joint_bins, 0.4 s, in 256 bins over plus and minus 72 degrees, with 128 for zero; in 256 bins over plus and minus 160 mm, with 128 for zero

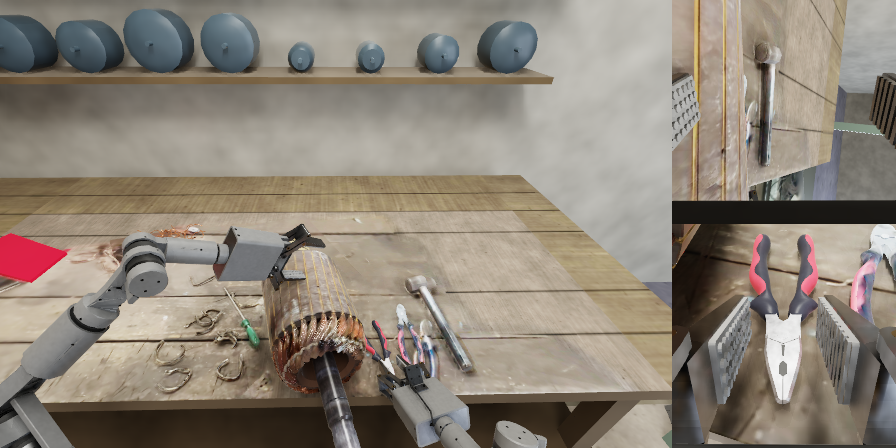R joints -78 84 29 -115 -38 71 71, 462 -125 42, 84 26 -48, 30 -95 0, 34. L joints 47 92 -68 -102 -34 64 -84, 577 49 247, 48 -73 -48, 14 -48 87, 81. Torso joints 206. Base. Camera 55 1 698, 82 0 -57, 0 -100 0

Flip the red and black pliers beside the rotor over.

178 120 117 116 189 174 145 141 123 123 124 120 122 138 123 255 128 128 128 127
